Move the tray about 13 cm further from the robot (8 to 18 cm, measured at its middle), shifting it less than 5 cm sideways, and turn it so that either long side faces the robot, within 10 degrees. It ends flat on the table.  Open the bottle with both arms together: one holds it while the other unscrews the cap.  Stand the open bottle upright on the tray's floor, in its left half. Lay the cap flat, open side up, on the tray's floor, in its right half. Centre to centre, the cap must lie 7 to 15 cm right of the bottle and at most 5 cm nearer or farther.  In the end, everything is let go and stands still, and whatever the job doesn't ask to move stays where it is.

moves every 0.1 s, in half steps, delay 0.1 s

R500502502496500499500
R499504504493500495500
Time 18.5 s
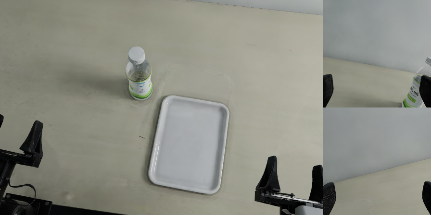C569 R569678287513499599596527488100 L424680310525498597594477475100

R498508511484498489500
R497512517477496484500
R494514521468492477500
R492518526463490472500
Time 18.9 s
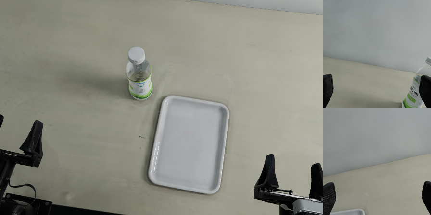C569 R569680289511510599597520487100 L424680310525498597594477475100

R489520528462488470500
R489522528462486470500
R485524529462482470500
R483524529462480470500
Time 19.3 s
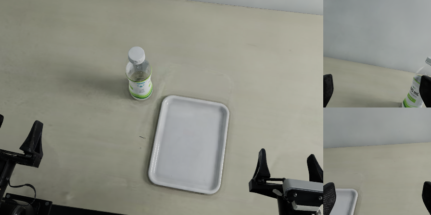C569 R566684294506530595600504492100 L424680310525498597594477475100

R481526532465476472500
R479528532465474476500
R473530533466468480500
R471530533468466481500
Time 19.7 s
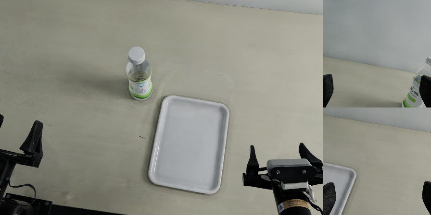C569 R563689298501546589599489505100 L424680310525498597594477475100

R468530536470464481500
R466530536473462482500
R464532539473462484500
R462534539475460486500
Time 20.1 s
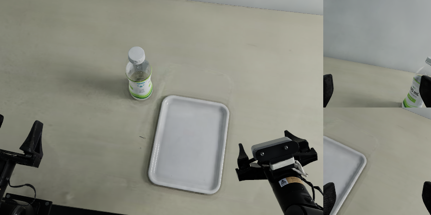C569 R557695304488563577594481530100 L424680310525498597594477475100

R458536540478460490500
R456538540480458491500
R453540543483456493500
R451542545483452495500
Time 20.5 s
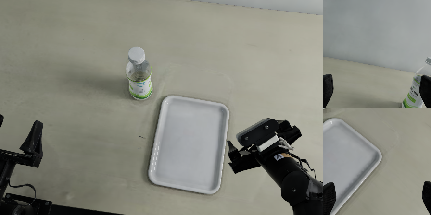C569 R551702311476574563583482552100 L424680310525498597594477475100

R451542543487454498500
R452538539492458499500
R459532533494466501500
R466524528496472503500
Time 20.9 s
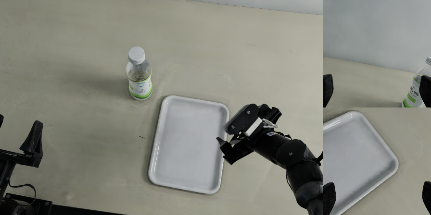C569 R544709317465578552569483571100 L424680310525498597594477475100

R471520521497476505500
R472518517499480504500
R476514514499484504500
R480510514498486502500
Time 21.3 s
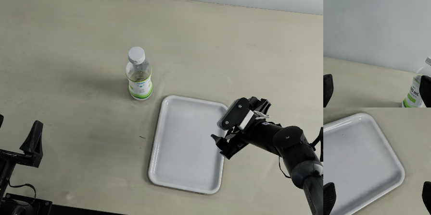C569 R541713321459578547561485578100 L424680310525498597594477475100

R483506509498490502500
R483506507499490504500
R483508507499490504500
R483510509499488504500
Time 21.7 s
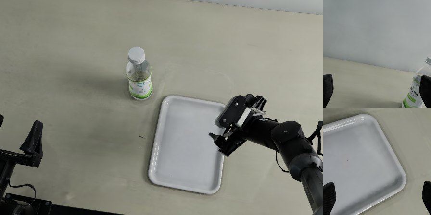C569 R540714322457578545558485580100 L424680310525498597594477475100

R485506507499490504500
R489502504499494504500
R490498502
R492498499
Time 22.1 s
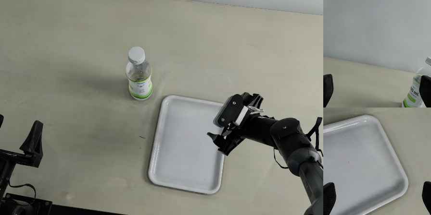C569 R539715323456578544555486582100 L424680310525498597594477475100

R492498499
R492498499
R494500501
hold
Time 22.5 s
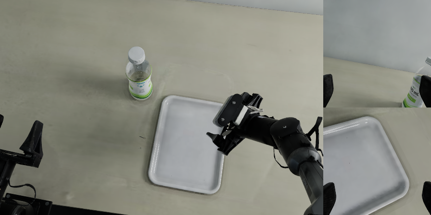C569 R538715323454578543555487582100 L424680310525498597594477475100

hold
hold
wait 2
R502502500499496496500
R502504500499492494500
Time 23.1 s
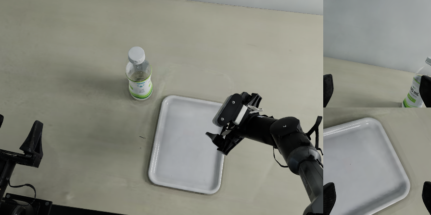C569 R538715323454578543555487583100 L424680310525498597594477475100

R504512497496484489500
R508520497495478483500
R509526494492470475500
R511530494491466471500
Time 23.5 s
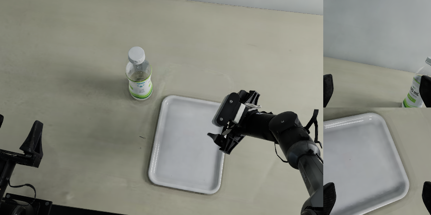C569 R538717323455581538546485587100 L424680310525498597594477475100

R513530494491464469500
R515532493491462469500
R515532495491462469500
R515532495491462469500
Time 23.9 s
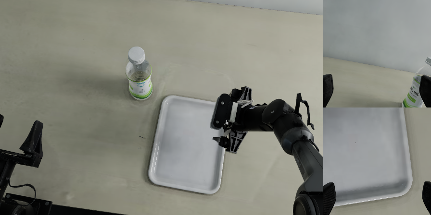C569 R540722323463590523521484596100 L424680310525498597594477475100

R515532495490462467500
R515530495490462467500
R517530495490462467500
R517530495490464467500
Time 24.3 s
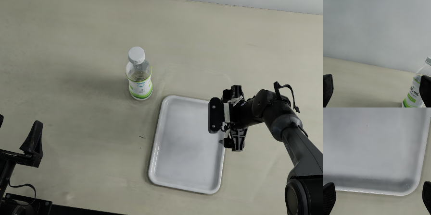C569 R542727323475596511497487599100 L424680310525498597594477475100

R518530497491464469500
R518530497493464469500
R516536499493468473500
R514536500494476479500
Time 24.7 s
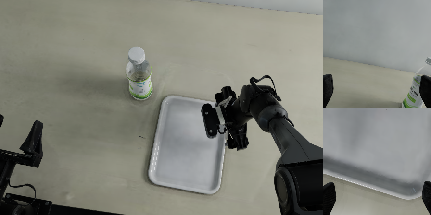C569 R544732322489599503475494597100 L424680310525498597594477475100

R512530500497484484500
R508524501498490490500
R507520503501494494500
R505520505
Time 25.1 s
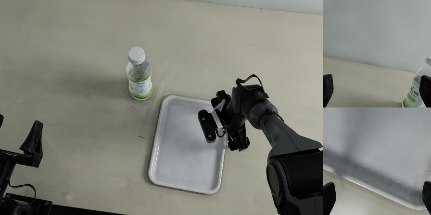C569 R545737321494600498469500595100 L424680310525498597594477475100

R505520505
R503516506
R504518501
R504520499
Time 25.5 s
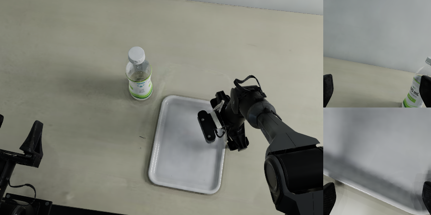C569 R545739322495600499469499595100 L424680310525498597594477475100

R506518497
R506512497
R505508495
R505508495
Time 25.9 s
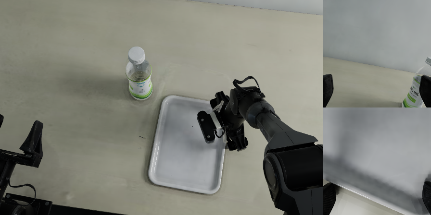C569 R545740322495600500469499595100 L424680310525498597594477475100

R505508495
R505508495
R505506493
R503506493
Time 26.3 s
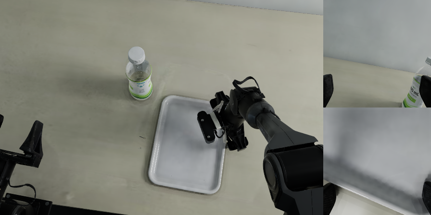C569 R545740323495600501468498595100 L424680310525498597594477475100

R503506493
R503504493
R501504494
R501504496
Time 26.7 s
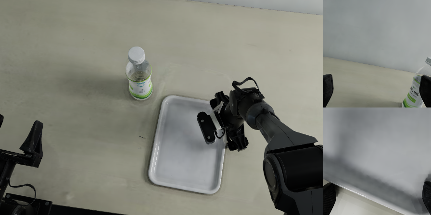C569 R545740323495600501467497595100 L424680310525498597594477475100

R501504496
R501504496
R501504496
R501504496
R499504496
R499504496
R501504496
R501504496
R502504498498504498500
R502504498498508498500
R502504500498518500500
R502502502498526500500
R510502500498536500500
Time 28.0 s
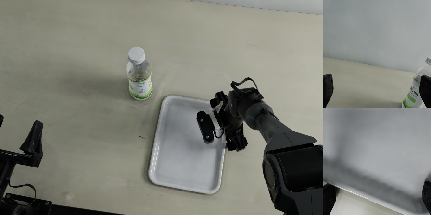C569 R545740323496600502473497596100 L424680310525498597594477475100

R514502498498544500500
R521502492498548502500
R527502489498550502500
R530502485498552502500
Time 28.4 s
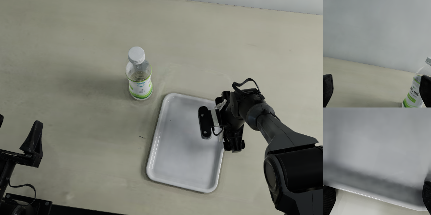C569 R547740322496600503494497600100 L424680310525498597594477475100

R529502483498552502500
R527504481496552503500
R525504479496552503500
R519504479496552503500
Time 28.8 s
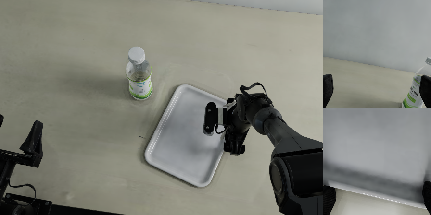C569 R550740321496600504516496599100 L424680310525498597594477475100

R517504479496552501500
R513504480496552501500
R509504480496552503500
R503504481496552503500
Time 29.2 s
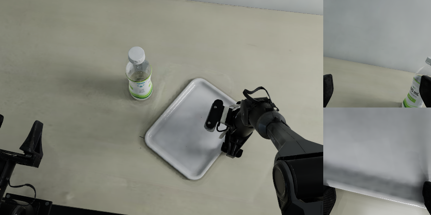C569 R552740319497600505543496590100 L424680310525498597594477475100

R499504482496552503500
R495504485496552503500
R489502486496552503500
R486502488496552503500
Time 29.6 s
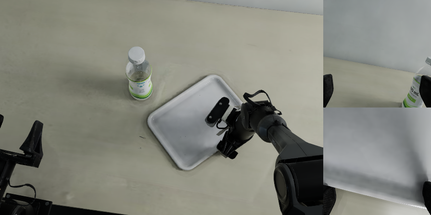C569 R552740317498600506565497576100 L424680310525498597594477475100

R482502491496552503500
R479502494496550503500
R477502494496550503500
R473502497496550503500
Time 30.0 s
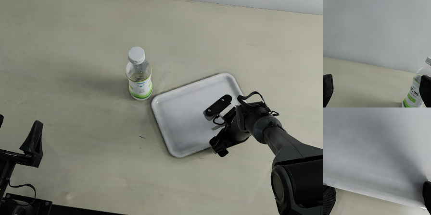C569 R549740317499600507582497558100 L424680310525498597594477475100

R469502499496552503500
R468502503496550503500
R470502505494544503500
R472502505494538503500
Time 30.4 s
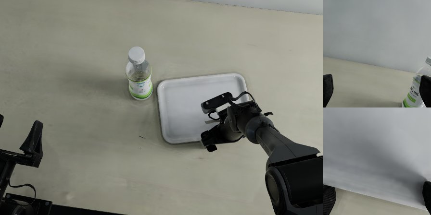C569 R545740318500600508593497536100 L424680310525498597594477475100

R476502504494532503500
R476502502496528503500
R476502502496528503500
R480502501496522503500
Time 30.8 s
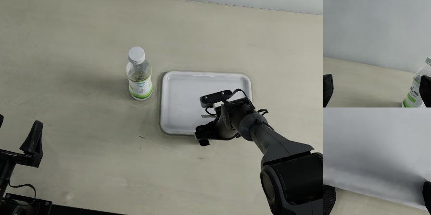C569 R542740319500600507597498523100 L424680310525498597594477475100

R484502501496518503500
R484502503496516503500
R486502500496514503500
R488502500496510503500
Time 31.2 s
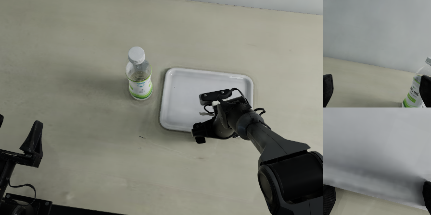C569 R541740320501600507598498517100 L424680310525498597594477475100

R490502500496508503500
R490502500496508503500
R490502500496508503500
R490502500496506503500
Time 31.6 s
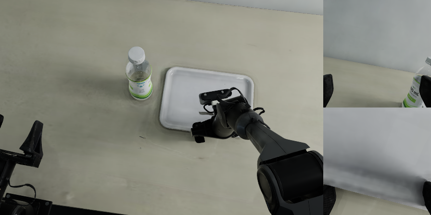C569 R541740320501600507599498516100 L424680310525498597594477475100

R491502497496506503500
R493502497
R494502499
R494502499
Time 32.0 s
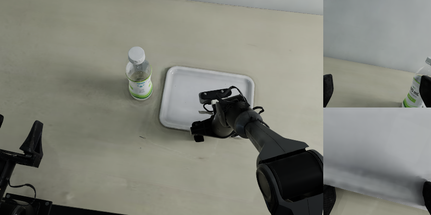C569 R540740320501600506599499515100 L424680310525498597594477475100

R496502499
R498504498
R500504498
R500502498
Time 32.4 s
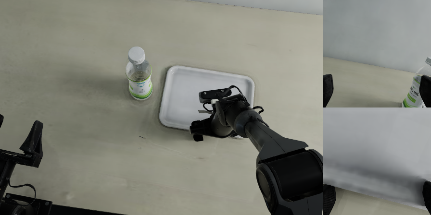C569 R540740320500600505599499514100 L424680310525498597594477475100

hold
R498504498
R498502498
R500502498
R500504498
R498500500500494500500 L502496500499502504500
R498494502500490500500 L504494501499502508500
R497482505500482500500 L509486503497504519500
R495468509500476500500 L515480504495508529500
R493444516502472500500 L519474503495510541500
R492420526504470499500 L523472504494512548500
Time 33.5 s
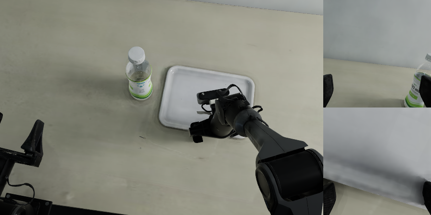C569 R539739319499600501598500521100 L425677310528502596595488473100

R488408535514472502500 L523472506495514552500
R483402540523476502500 L525474506495516552500
R474418539534480506500 L526474508495516552500
R470432540540482507500 L526476508495518552500
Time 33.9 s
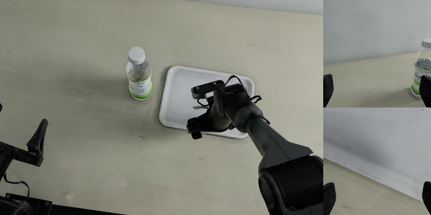C569 R535729321497600505595501531100 L429672311534513593593513465100

R464448537549482512500 L528476507497518551500
R460458537555482515500 L528476507496520549500
R456462540560484516500 L528478507498520549500
R455462542560484516500 L528478509498522549500
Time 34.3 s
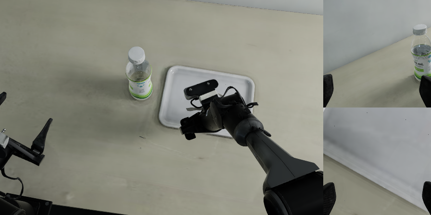C569 R529726324489596525593501537100 L434667312539525589581536455100

R451458543560484518500 L528480509500524549500
R449456543560484520500 L530480509500524549500
R446452542561484522500 L530480509500526547500
R444450542561484522500 L534482506498528545500
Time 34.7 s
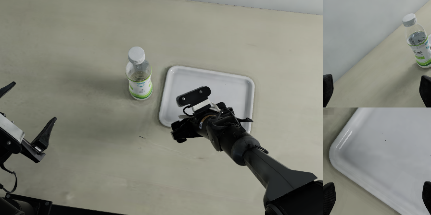C569 R520726327478585547591500542100 L438663314541535584562557446100

R440448541561484524500 L536484506499530543500
R438448541559484524500 L536486506499530543500
R435452538557484527500 L536486506499530541500
R433452536557484527500 L536486506499530541500
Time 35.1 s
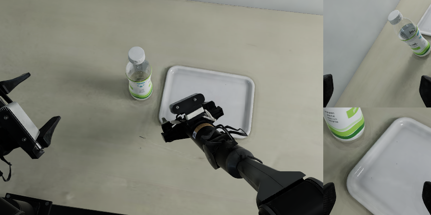C569 R512724331465567566589501546100 L443660315544545577537570438100

R452454527544486519500 L525492502499522527500
R455452522540486517500 L524496500500522524500
R457454520537488516500 L524496500500520522500
R455456520537488516500 L525494502500520522500
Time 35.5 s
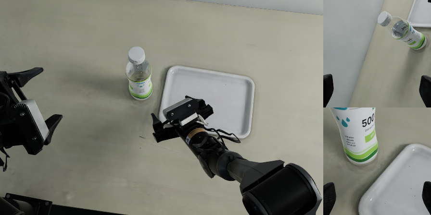C569 R505723334457551575587502549100 L447659316545552572517575436100

R464458514531490513500 L520496501499514516500
R470456513528490511500 L516498501498514514500
R474458513526492512500 L514498500498512513500
R474458513526492512500 L513498502500512514500
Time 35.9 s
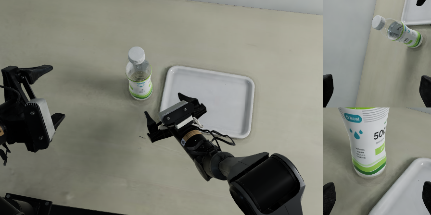C569 R501722335452541578586502552100 L450658316546556569505576435100

R472458513526492512500 L514498500498512513500
R476458512524492510500 L514500500498510511500
R476456512524492510500 L514500500498510511500
R474454515524492512500 L514498498497510509500
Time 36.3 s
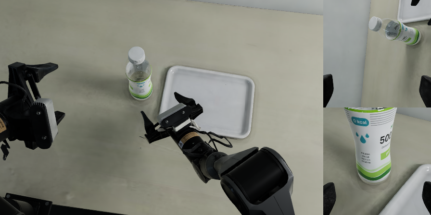C569 R499722336450534579585502553100 L451657317546559567498576435100

R476454514522492508500 L510498498499508506500
R480452512519494507500 L508500497499506504500
R484452511517494505500 L508502497
R484454511517494505500 L508502497
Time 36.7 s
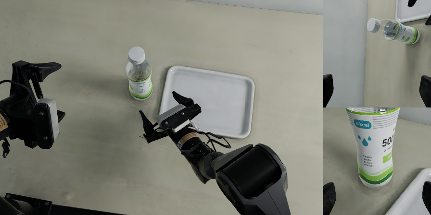C569 R498722336449531580585502553100 L451657317546559566493576436100

R486456511517494505500 L508500497
R486456511515494504500 L506500499
R489462508513494504500
R490472504508496501500
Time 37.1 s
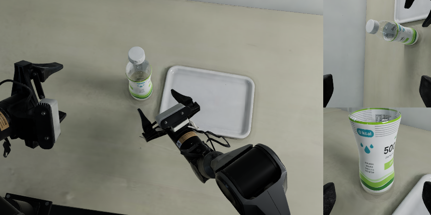C569 R496719337447527580584502555100 L452657317546560565493576435100

R496482503506498501500
R500490502
hold
hold
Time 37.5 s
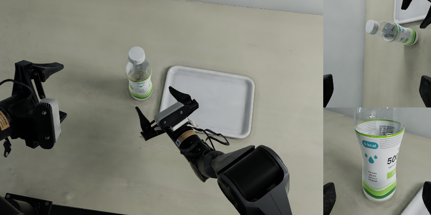C569 R495717337446524581583500556100 L452657317546560565493576435100

hold
hold
hold
R497504507 L504498501501504504465
R492506514502500500500 L510498500502510510465
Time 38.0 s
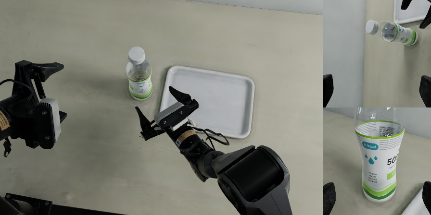C569 R495716337446524581583500556100 L453657317546561565492575435086

R481508532502500502500 L521496502504522522479
R473516545502500502500 L529496503503530530500
R468518552502500502500 L531496503503534532500
R470522550 L527498501503530528500
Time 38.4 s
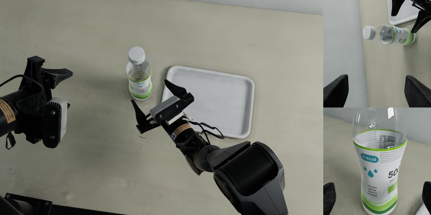C569 R491716344445519581583500556100 L457656318547566559473574438066

R475522543 L522498500504526524500
R484522527496500499500 L514500498503516516500
R488522522 L508502499502512512500
R489520520 L506502499502510510500
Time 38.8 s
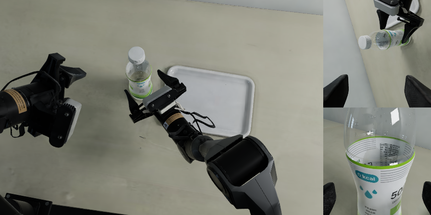C569 R487716350445518582583500556100 L461656318546571554459571442066

R489518520 L504500501504508510500
R491518518 L504500501501508508500
R491518516496502499500 L502500502501506508500
R494520511 L498502502503506508500
